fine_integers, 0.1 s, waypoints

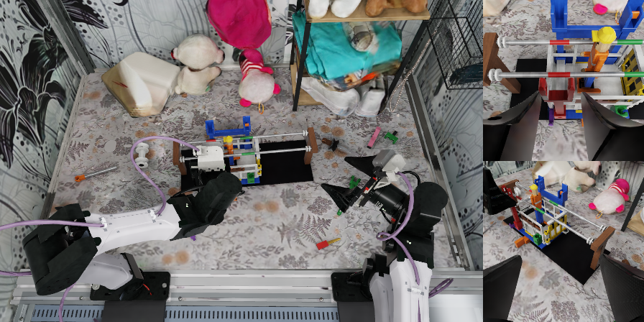R 217 -207 231, 67 74 1, 74 -67 0, 89. L 284 96 146, 96 7 -26, 7 -100 -1, 45. Camera -157 -10 963, 49 3 -87, 1 -100 -3
21677,-20746,23139,-17202,-7624,-17381,8894,28411,9610,14628,-24573,-699,-18730,4517

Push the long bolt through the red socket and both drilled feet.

21650,-20754,23130,-17150,-7640,-17353,8976,28361,9922,15298,-24427,-1001,-18983,4612
